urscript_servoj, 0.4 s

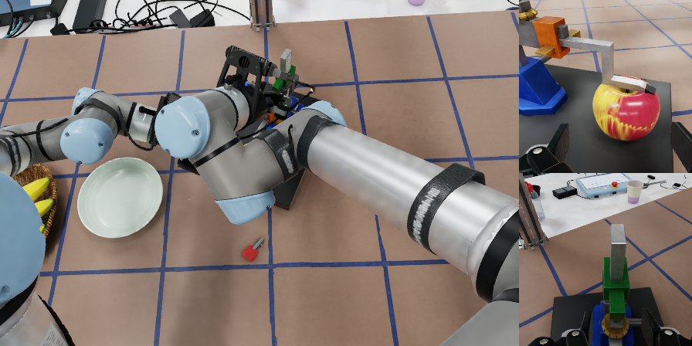R joints 124 -60 94 -153 -134 53, 627 -22 203, 66 -40 -64, -51 -86 0, 47. L joints -82 -123 -104 -76 30 126, 559 78 89, -14 -90 -40, -99 16 0, 89. Camera 171 -20 808, 41 4 -91, -2 -100 -5
servoj([2.1586, -1.0481, 1.6397, -2.6687, -2.3441, 0.9203]) # right
rq_move(119) # right
servoj([-1.4337, -2.1451, -1.8100, -1.3308, 0.5149, 2.1949]) # left
rq_move(0) # left

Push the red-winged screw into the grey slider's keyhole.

rq_move(120) # right
servoj([-1.4627, -2.3489, -1.3836, -1.6873, 0.5580, 2.3380]) # left
